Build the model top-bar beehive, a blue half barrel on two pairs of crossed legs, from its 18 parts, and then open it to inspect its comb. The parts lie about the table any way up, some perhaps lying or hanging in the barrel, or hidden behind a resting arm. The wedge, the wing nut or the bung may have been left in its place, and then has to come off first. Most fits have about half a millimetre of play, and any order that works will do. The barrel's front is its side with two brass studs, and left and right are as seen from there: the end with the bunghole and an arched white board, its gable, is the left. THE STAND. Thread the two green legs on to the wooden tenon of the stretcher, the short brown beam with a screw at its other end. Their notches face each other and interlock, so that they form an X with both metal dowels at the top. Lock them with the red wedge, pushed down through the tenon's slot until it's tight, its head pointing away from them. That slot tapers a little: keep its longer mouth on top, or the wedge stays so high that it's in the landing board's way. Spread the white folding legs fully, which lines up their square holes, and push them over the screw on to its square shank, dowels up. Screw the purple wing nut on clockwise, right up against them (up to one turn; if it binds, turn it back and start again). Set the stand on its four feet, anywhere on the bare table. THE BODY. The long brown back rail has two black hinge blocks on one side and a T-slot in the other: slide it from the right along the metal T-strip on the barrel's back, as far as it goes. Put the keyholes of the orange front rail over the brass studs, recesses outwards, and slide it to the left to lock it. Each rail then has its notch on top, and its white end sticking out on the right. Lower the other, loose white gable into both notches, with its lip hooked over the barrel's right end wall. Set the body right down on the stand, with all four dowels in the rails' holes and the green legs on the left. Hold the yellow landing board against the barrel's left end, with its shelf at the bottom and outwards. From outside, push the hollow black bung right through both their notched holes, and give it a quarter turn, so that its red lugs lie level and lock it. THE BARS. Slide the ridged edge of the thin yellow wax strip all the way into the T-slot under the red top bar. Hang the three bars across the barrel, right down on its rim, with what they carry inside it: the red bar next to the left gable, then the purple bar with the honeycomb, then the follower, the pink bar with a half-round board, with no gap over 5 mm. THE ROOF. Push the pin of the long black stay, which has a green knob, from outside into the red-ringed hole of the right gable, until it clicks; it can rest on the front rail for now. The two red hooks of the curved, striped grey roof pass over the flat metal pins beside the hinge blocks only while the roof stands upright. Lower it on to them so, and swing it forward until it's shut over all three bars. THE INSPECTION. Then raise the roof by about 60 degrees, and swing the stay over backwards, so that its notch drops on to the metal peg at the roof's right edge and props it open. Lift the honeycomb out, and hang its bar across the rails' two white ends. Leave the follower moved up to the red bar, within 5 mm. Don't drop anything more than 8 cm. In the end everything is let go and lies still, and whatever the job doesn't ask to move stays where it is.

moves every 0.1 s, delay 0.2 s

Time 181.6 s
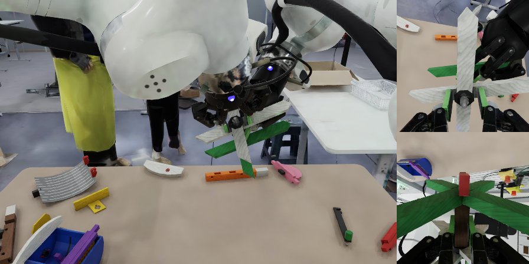C526 R521572391449565444582518446021e576525316 L519561384520577561596471504041e406509281

R502502500 L496491492
L498498497
hold
hold
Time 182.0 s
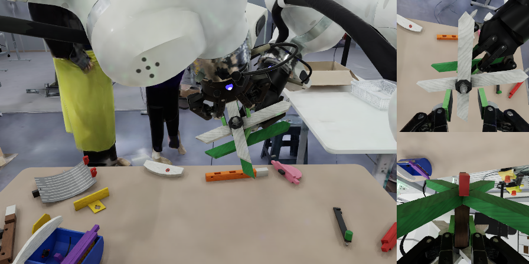C526 R521572391449565444582518446021e576525316 L518557381520577561596472504041e404508278

L499498500
L499498500
L499498499
hold
hold
